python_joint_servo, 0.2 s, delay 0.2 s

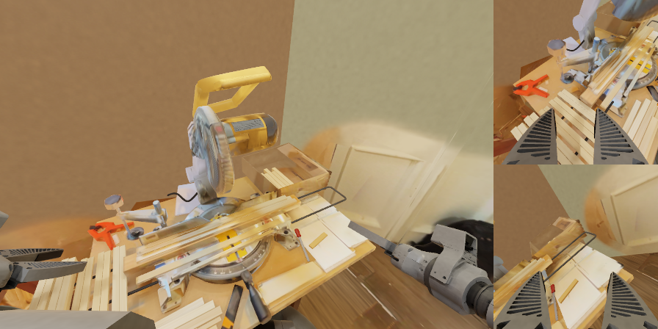R joints -119 -7 39 -147 63 -50 3, 257 -307 153, 86 22 -46, -4 -87 -50, 119. L joints 146 30 -82 -145 -48 54 -45, 118 446 211, 58 -21 -79, -34 -94 0, 72. Base. Camera -123 32 636, 83 3 -55, 3 -100 0
right.servo_j([-2.080, -0.129, 0.686, -2.565, 1.106, -0.871, 0.057])
right.gripper.move(0.119)
left.servo_j([2.541, 0.523, -1.437, -2.527, -0.832, 0.940, -0.792])
left.gripper.move(0.072)
base.move(0.000, 0.000, 0.000)

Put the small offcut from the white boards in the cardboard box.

base.move(0.019, 0.006, -0.024)
